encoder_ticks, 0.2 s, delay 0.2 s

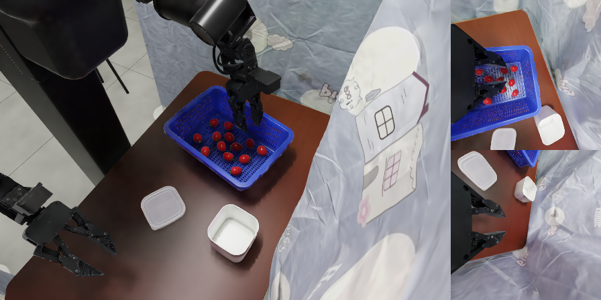R joints 65 -19 -2 -116 -9 -6 -7, 162 -301 185, 78 0 -63, 10 -99 12, 40. L joints 21 15 -13 -131 -19 83 -25, 257 211 144, 27 -9 -96, -39 -92 -2, 41. Camera 453 -306 803, -27 50 -82, 88 48 0
2793,1827,2022,725,1950,1978,1972,40,2285,2218,1898,557,1830,2996,1762,41

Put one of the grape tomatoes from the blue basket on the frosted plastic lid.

2794,1810,2031,729,1941,1971,1960,39,2178,2074,1720,833,1357,3051,1434,40
